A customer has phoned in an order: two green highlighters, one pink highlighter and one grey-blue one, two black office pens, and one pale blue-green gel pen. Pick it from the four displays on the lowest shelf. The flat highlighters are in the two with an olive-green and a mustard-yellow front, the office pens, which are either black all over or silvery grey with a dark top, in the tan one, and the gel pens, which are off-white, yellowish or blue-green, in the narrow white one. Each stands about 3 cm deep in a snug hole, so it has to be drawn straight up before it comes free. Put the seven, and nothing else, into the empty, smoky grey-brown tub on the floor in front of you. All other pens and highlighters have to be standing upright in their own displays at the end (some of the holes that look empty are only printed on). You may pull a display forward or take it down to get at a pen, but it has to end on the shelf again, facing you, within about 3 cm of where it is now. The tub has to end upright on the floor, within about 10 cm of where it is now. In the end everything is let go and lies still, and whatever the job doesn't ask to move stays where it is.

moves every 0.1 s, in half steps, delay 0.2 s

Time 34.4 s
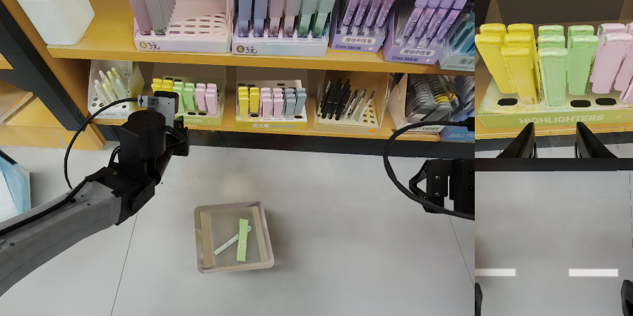C558 R578597298501587549600501496098 L465624355508536593600502491029

L505474510508502497500
L504488504
hold
hold
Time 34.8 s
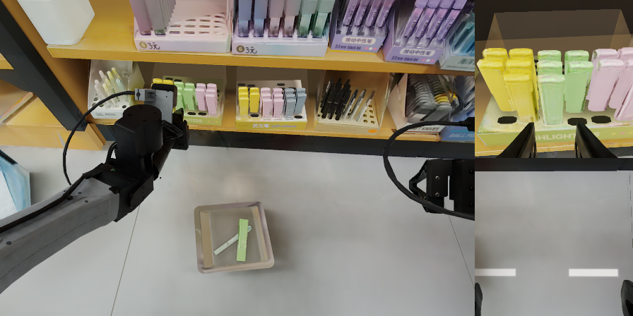C558 R578597298501587549600501496098 L465620357510531595599501489029

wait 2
L501502508
L499502520
L500502530
L496502534
L496502528
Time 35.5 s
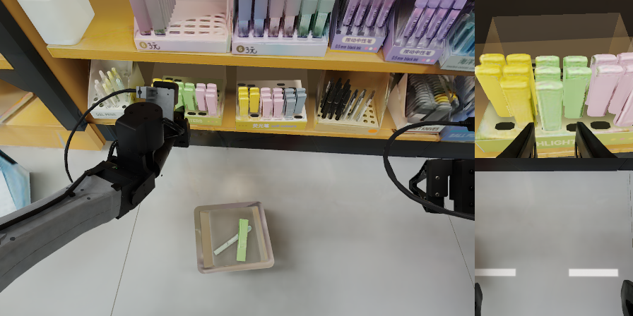C558 R578597298501587549600501496098 L466619359510530595599501489029

L500502522
L501502518
L501504518
L499504516
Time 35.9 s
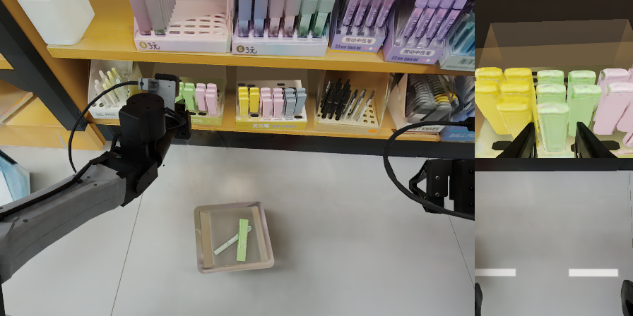C558 R578597298501587549600501496098 L466619364510530595599501489029

L497506514
L497506508
L496506504
L496508500
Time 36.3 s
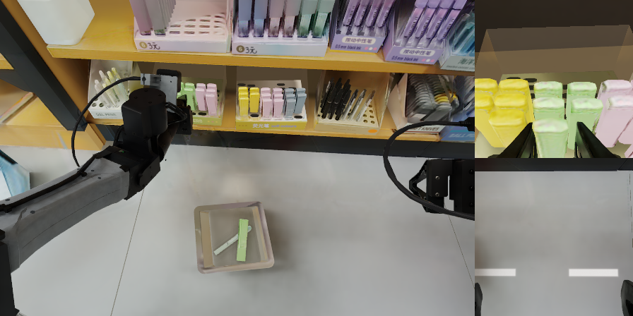C558 R578597298501587549600501496098 L466619366510529595599500489029

L496508500
L496508500
L496508500
L496508500
L498508500
L498506500
L498504500
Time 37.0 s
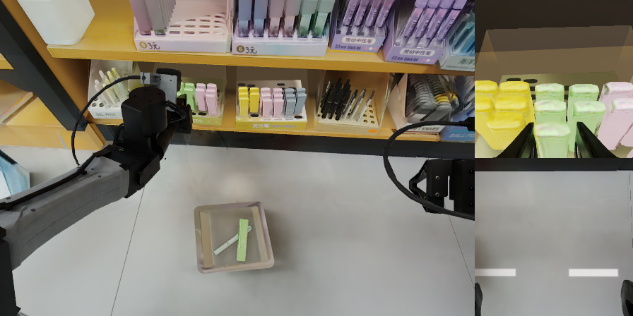C558 R578597298501587549600501496098 L466619367510530595599500489029

hold
hold
hold
hold
